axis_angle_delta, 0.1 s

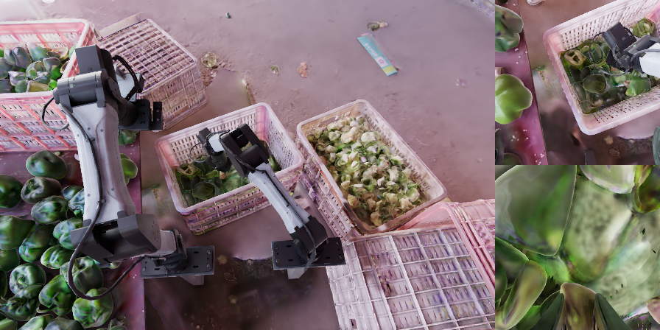R 427 72 149, 12 -4 -99, -43 -90 -2, 20. L 280 233 665, 47 -1 -88, -3 -100 -1, 98. Camera -180 -18 1202, 51 -1 -86, -6 -100 -2

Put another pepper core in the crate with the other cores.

right position: 0.0 0.0 0.1; rotation: 0.95 0.18 -0.25 0.4; gripper: 1.6
left position: 0.0 0.0 0.0
